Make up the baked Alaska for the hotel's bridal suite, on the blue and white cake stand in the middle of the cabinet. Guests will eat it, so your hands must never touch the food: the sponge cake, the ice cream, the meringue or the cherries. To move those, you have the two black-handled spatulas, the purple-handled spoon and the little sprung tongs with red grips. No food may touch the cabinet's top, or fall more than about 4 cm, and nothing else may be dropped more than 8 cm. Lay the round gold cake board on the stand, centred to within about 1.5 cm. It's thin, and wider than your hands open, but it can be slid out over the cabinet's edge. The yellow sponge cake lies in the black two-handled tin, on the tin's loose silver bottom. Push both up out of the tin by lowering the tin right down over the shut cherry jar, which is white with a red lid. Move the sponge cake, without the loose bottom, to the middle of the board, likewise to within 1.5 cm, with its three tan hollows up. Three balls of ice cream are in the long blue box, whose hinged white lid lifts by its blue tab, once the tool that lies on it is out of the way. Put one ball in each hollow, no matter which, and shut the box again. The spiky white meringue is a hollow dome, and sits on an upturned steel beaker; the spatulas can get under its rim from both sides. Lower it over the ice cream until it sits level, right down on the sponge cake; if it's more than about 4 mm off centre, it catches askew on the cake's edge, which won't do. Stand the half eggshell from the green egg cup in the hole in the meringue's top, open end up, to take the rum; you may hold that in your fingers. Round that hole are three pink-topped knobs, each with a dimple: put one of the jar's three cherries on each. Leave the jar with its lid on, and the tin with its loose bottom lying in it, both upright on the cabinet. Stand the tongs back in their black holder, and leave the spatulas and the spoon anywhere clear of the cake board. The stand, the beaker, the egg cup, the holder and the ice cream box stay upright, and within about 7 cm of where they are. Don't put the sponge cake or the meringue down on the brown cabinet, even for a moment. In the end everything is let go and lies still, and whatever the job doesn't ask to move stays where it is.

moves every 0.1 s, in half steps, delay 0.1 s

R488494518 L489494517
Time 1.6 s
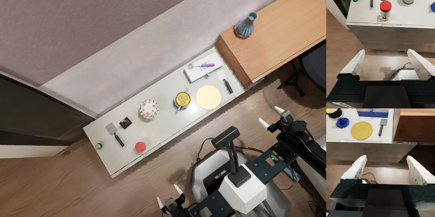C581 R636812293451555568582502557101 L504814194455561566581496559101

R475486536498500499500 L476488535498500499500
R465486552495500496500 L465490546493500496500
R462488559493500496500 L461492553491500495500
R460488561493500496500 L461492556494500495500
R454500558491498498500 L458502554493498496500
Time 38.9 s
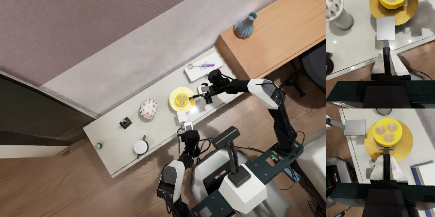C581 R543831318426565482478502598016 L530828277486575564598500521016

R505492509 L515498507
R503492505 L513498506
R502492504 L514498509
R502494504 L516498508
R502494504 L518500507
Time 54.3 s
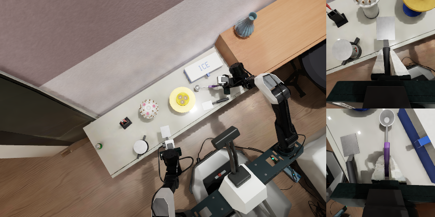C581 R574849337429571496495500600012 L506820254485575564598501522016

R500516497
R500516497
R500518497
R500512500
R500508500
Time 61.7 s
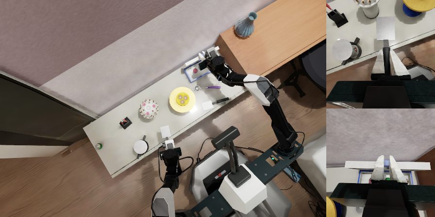C581 R552821379458547578588500547014 L506820254485575564598501522016

R490502515
R494502511
R494502511
R493502512
R491504514
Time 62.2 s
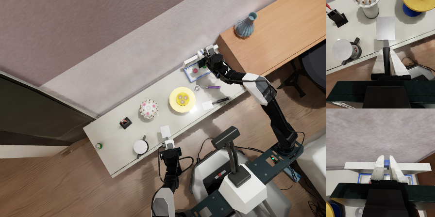C581 R551821382458547578588500548014 L506820254485575564598501522016

R492504509
R496502505
hold
hold
hold
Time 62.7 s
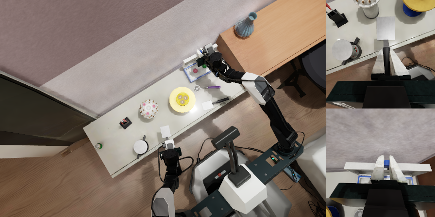C581 R550821384458547578588500547014 L506820254485575564598501522016

R498502499500500500521
R498502499500500500521
R500502500498500499513
hold
hold
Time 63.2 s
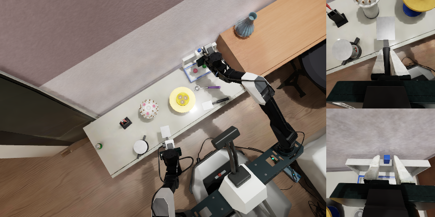C581 R549821384458547578588500548034 L506820254485575564598501522016

hold
hold
R507486485
R516470472
R523468457500492500500
R525472451502482501500
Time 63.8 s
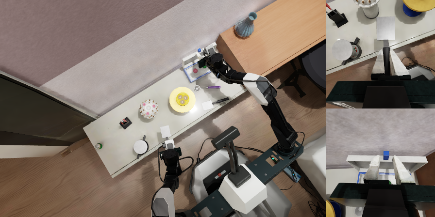C581 R552819380457548576587500549034 L506820254485575564598501522016

R528502450498472496500
R527522452498468493500
R530530457499468492506
R529530456498468493506
R529528459498468493500
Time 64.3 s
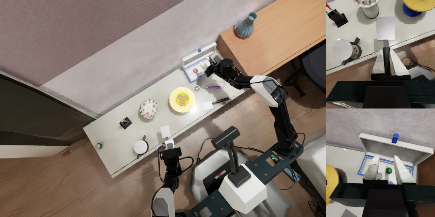C581 R556823368440551562571499570038 L506820254485575564598501522016

R529526459498468493500
R529528459498468493500
R528528460498468493500
R528528460498468493500
R527528458498466493500
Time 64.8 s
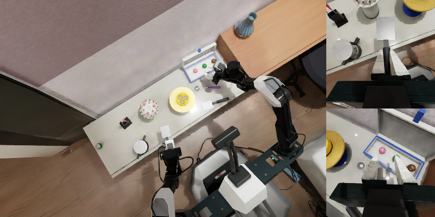C581 R562831355426557537544498590040 L506820254485575564598501522016

R527532458498466493500
R529536456496468492500
R527534458496470492500
R525532464495472493500
R519524474497480495500
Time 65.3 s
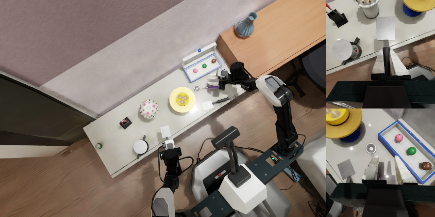C581 R567838344422561513515498599040 L506820254485575564598501522016

R515520482498486496500
R511516480500486497500
R512518482498486496500
R511514483497488497500
R509512489497490497500
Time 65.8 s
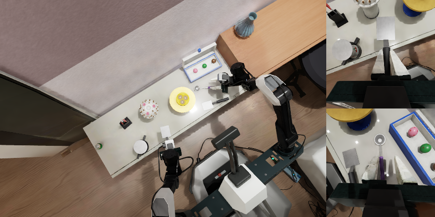C581 R570841340422563503503499600040 L506820254485575564598501522016

R508510491500492497500
R506508492500492497500
R506508489500490497500
R505506494
R503504500
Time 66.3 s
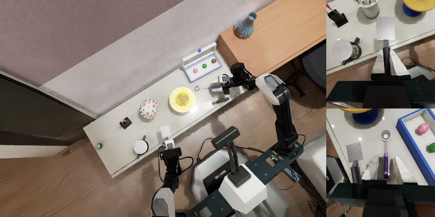C581 R571844337424564496496501600040 L506820254485575564598501522016

hold
hold
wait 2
R500512500
R500524500
R500532500500500500491
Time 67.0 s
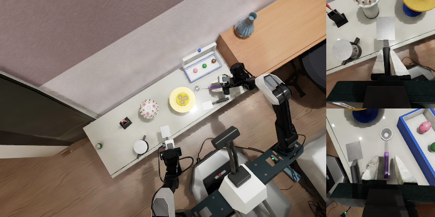C581 R572845337424565496495501600040 L506820254485575564598501522016

R500534500500500500491
R501532498498500499494
R501530498
R500518500500500500468
R499506502502500501469
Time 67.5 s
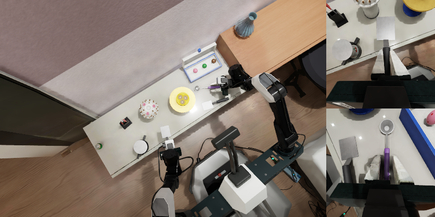C581 R572853337424565496495501600017 L506820254485575564598501522016

R499500502502500501483
R500500500500500500489
R500500500500500500489
R500498500500500500489
R500476500
R499452502
R501426498505504497490
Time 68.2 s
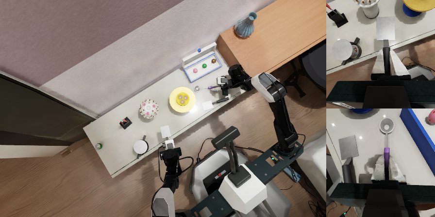C581 R572851336425565495495502600012 L506820254485575564598501522016

R504416495510508490490
R510410488514514483490
R513412477516516477490
R510428482519516477490
R505444488518518478490
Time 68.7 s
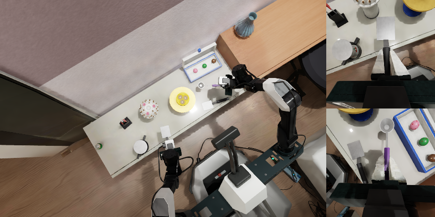C581 R575834336436576512506490599012 L506820254485575564598501522016

R502470494516518477490
R498486499515516476490
R491492508515516476490
R487496513515516476490
R482500522515518476490
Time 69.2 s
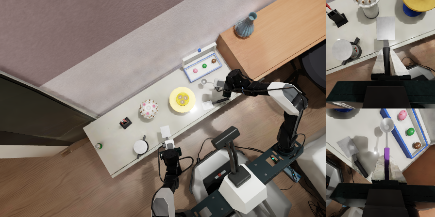C581 R577829337459585533519472594012 L506820254485575564598501522016

R480500527515518476490
R474500535516516474490
R471500538515516476490
R475500524509510486490
R479500522506508489490
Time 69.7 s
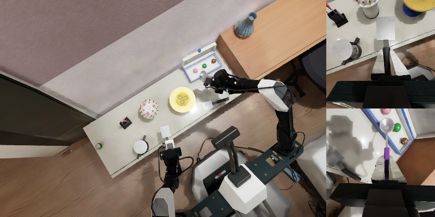C581 R572829346486585550525454585012 L506820254485575564598501522016

R485498524506508489490
R482498524508508491490
R486500517505506491490
R486500514504504493490
R491500508
